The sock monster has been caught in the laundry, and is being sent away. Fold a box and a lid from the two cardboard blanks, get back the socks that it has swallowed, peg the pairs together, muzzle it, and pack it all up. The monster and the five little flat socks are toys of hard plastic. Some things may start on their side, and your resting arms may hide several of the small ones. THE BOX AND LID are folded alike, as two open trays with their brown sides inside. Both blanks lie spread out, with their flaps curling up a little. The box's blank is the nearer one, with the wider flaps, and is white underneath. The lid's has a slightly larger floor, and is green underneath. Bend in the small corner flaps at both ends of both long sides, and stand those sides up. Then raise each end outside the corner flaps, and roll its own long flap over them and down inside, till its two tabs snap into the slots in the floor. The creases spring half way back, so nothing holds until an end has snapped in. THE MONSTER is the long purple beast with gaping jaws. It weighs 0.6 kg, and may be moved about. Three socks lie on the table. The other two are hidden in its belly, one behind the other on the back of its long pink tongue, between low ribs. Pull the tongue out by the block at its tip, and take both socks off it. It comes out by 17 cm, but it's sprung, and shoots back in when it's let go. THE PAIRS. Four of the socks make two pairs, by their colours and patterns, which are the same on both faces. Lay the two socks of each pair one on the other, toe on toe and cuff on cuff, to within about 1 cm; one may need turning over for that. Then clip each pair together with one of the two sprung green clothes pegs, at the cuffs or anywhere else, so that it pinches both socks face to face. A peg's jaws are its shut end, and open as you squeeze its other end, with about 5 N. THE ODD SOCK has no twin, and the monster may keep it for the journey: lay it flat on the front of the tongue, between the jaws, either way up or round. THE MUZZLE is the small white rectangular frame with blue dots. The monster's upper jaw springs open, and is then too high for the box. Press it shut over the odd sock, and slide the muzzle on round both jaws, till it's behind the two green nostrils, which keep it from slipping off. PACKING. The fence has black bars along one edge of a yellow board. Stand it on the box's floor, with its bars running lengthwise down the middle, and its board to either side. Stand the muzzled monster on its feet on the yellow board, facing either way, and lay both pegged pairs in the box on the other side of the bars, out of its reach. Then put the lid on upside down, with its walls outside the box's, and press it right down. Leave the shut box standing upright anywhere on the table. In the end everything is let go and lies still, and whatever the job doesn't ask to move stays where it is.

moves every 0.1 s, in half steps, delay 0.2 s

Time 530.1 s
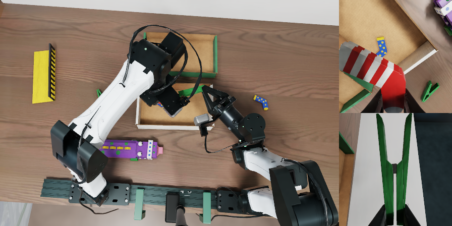C572 R528677330435496576501400495015 L492679323499600506431504428018

R502510494
R502510494
R502510494
R502508494
R502508494
R502506496
R502504496
R502506496
R502504496
R502504496
R493500492
R487498489
R479500485
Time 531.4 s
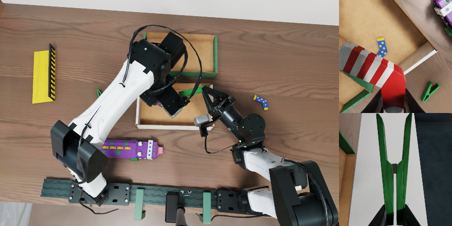C572 R528677330435496576501400496015 L492679323500600506431504428018

R477504488
R479508491
R482510493
R481506491
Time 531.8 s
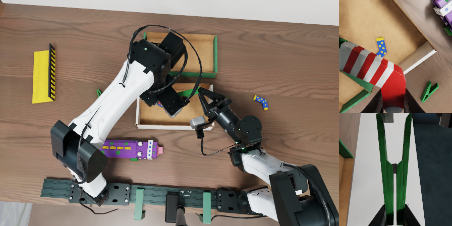C572 R524676328435496576501400495015 L492679323499600506431504428018

R479504489
R481504491
R484504493
R487504493
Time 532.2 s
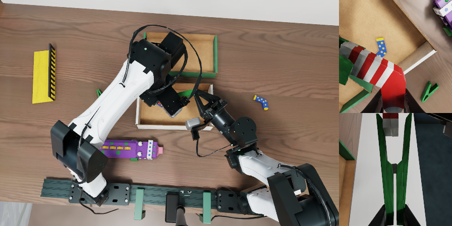C572 R521677327435496576501400496015 L492678323499600506431504428019

R492504495
R496504496
R498502496
R498502496
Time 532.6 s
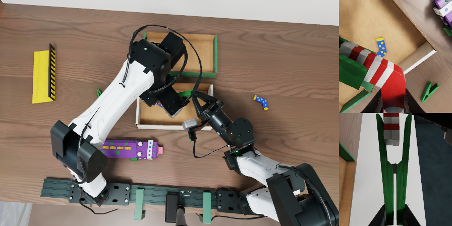C572 R520677327436496576501400496015 L492678323499600506431504428019

R498502496
R498502496
R498502496
R498502498
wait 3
R500502498500500500532
R500502498500500500532
R500502498500500500522
hold
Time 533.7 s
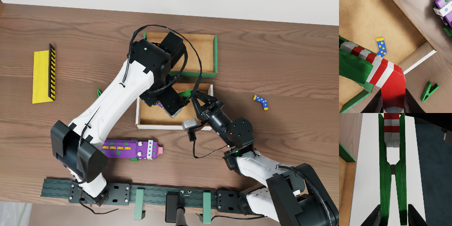C572 R519677326435497576501400496034 L492678323500600506431504428019

hold
hold
hold
hold
hold
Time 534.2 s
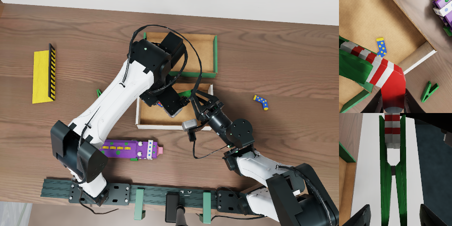C572 R519677326435496576501400496045 L492678323500600506431504428019

hold
R522502499
R542502495
R558500492
R557498486
R559502480500492500500 L516526499496504500490
R561502478498490502500 L534550500494510500490
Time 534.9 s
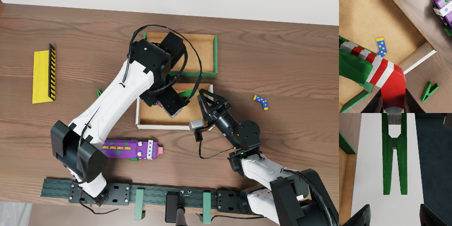C572 R527677326438496579500400495045 L492678323500600506431504428019

R557502476498488502500 L544568497490512501490
R529502478498486502500 L548584495484514503490
R505502482498486502500 L548594497480514503490
R493502488496488502500 L546592495482514503490
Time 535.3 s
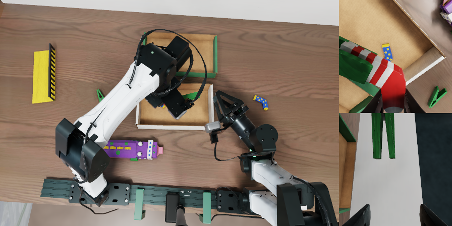C572 R539677324440495580500400494045 L497683323501600506428505431019

R498502494496492502500 L544592495482514503490
R500500496496496502500 L544594493482516503490
L540590493484514501490
L526594492486510503490
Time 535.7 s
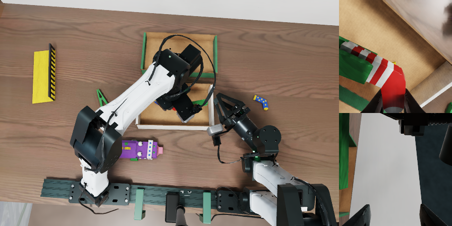C572 R538677323436495577500400494045 L504695323501600500423500436019

R502504500 L511596491490506503490
R502504500 L501598490490504503490
R504504500 L495594488490502505490
R504504500 L495576488490502505490
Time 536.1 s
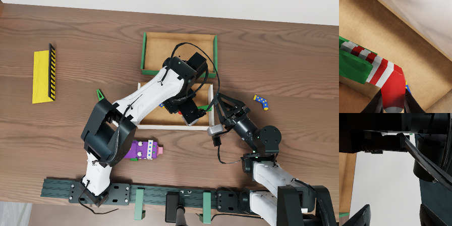C572 R538677323436495577501400494045 L509707323502600497420500439019

L495566490490502505490
L495560492492502505490
L495558492492502505490
L493554490492502505490
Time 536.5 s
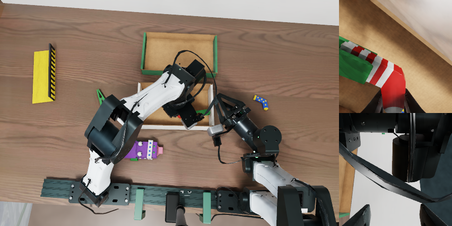C572 R538677323436495576501400495045 L509716323502600496420499440019

L495550490492502505490
L495542490492502505490
L495542490492502505490
L495542492494502504490
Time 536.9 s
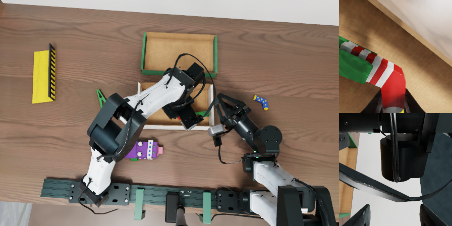C572 R539677322435495576501400495045 L509720323502600496420499440019

L495546490494502504490
L493544490492502505490
L493538488492502505490
L493532490492500505490
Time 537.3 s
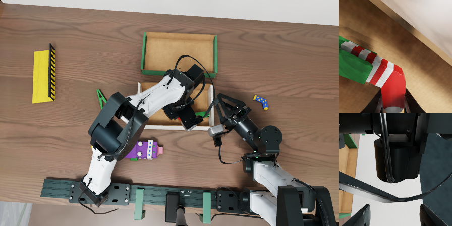C572 R539677322435495576502400495045 L509722323502600496420499440019

L493528490494500504490
L495528492494500502490
L495528492494500502490
L495526492494500504490
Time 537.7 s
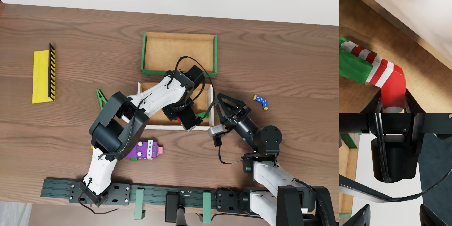C572 R539677322435496576502400496045 L509723323501600496420498440019

L493526490494500504490
L493526492494500504490
L493526490494500504490
L495526492494500504490
L495526492494500504490
L495526492494500504490
L495526492494500502490
L495526492494500504490
L495522492494500502490
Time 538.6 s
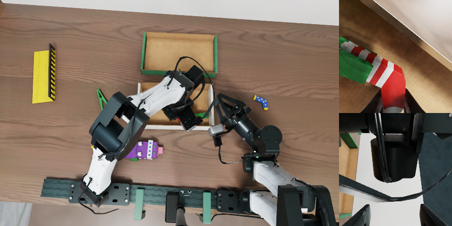C572 R539677322435496576502400496045 L509724323501600495420498440019

L496518494
L498516494
L498516494
L496516494
L496516494
L496516494
L496516494
L496516494
L496516494
L498510496
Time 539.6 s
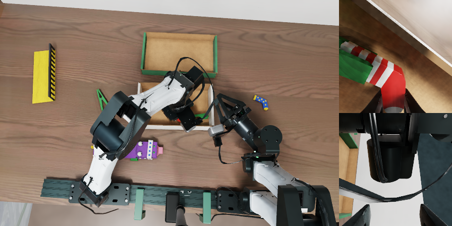C572 R539677322435496576502400496045 L509725322501600494420497440019

L500504500
hold
hold
L500502502500500500514
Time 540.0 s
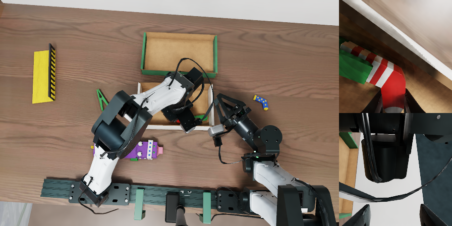C572 R539677322435496576502400496045 L508726321500600493420496440019

L500502502500500500513
L500502502500500500510
hold
hold
hold
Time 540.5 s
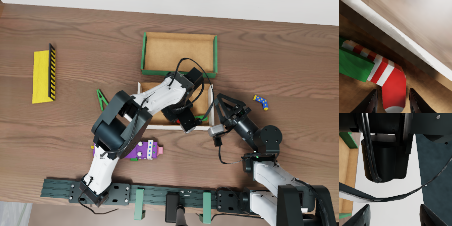C572 R539677322435496576502400496045 L508726321500600493420496440030

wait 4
L500488504
L500478502
L502460504
L504442506
L507418512506500496500
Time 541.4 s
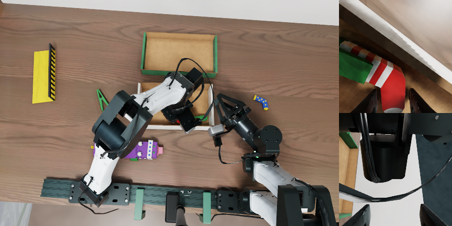C572 R539677322435496576502400496045 L508726321499600492420494440030

L509396513508500493500
L509406515509500491500
L501412518515484487500
L487422515513470489500
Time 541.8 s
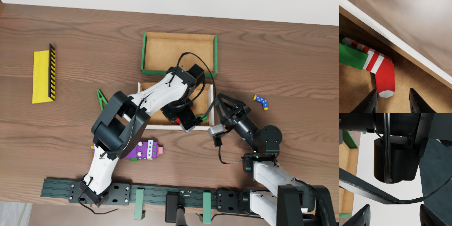C572 R539677322435496576502400496045 L507719320497599489420490441030

L471434510511456489500
L460448507509446489500
L456462503507442489504
L460466505507440489500
